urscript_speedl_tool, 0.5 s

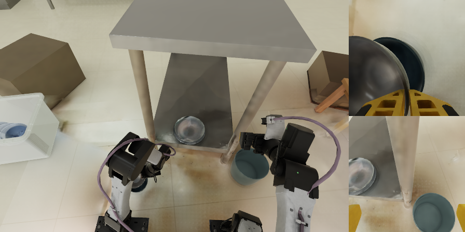R 308 545 338, 3 57 82, 100 0 -4, 94. L -151 928 338, -41 91 12, 89 36 29, 3. Camera 1036, 0 79 62, 100 0 0

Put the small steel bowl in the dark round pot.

speedl(in_tool([0.000, 0.000, 0.000, 0.00, 0.00, 0.00]), a=5) # right
rq_move(0) # right
speedl(in_tool([-0.014, 0.013, 0.038, 0.03, -0.03, 0.00]), a=5) # left
rq_move(255) # left
